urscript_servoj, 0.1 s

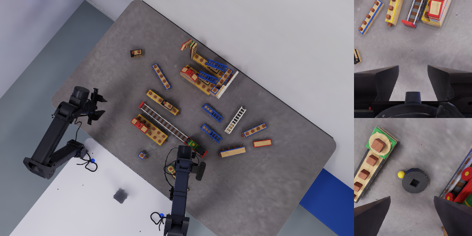R joints 28 100 69 -58 10 99, 285 -177 64, 8 -13 -99, 93 36 2, 68. L joints 12 66 60 -60 19 -98, 266 310 183, 43 -22 -87, -88 -34 -34, 44. Camera 296 -116 1526, 10 9 -99, 61 -79 -1
servoj([0.4905, 1.7449, 1.2084, -1.0176, 0.1809, 1.7194]) # right
rq_move(58) # right
servoj([0.2097, 1.1562, 1.0505, -1.0460, 0.3230, -1.7023]) # left
rq_move(126) # left

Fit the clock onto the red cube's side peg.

servoj([0.4965, 1.7631, 1.1944, -0.9885, 0.1878, 1.7098]) # right
rq_move(62) # right
servoj([0.2097, 1.1558, 1.0493, -1.0453, 0.3234, -1.7019]) # left
